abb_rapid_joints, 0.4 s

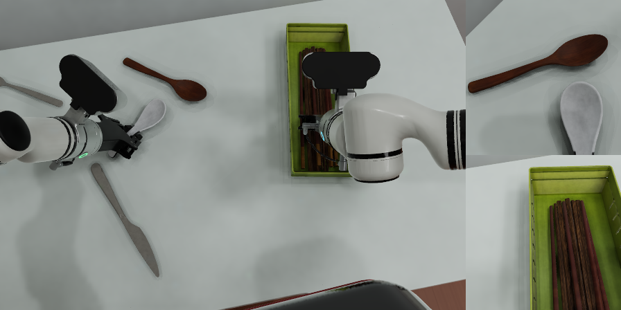R joints 50 93 -156 -82 28 64 97, 435 -202 37, 49 -12 -86, -25 -97 0, 15. L joints -56 -102 138 25 -105 -36 62, 497 123 15, 35 -37 -86, -83 -55 -10, 17. Camera 110 33 781, 37 -9 -92, -24 -97 0
T_ROB_R: MoveAbsJ [50.4,92.6,-156.0,-81.9,27.9,64.3,97.2], vmax, fine, tool0;
T_ROB_R: g_MoveTo 15.0;
T_ROB_L: MoveAbsJ [-56.1,-102.4,137.6,25.4,-104.5,-36.2,62.4], vmax, fine, tool0;
T_ROB_L: g_MoveTo 17.1;

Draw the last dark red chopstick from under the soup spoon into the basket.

T_ROB_R: MoveAbsJ [50.4,92.5,-155.9,-82.2,28.1,64.4,97.2], vmax, fine, tool0;
T_ROB_R: g_MoveTo 14.7;
T_ROB_L: g_MoveTo 15.7;
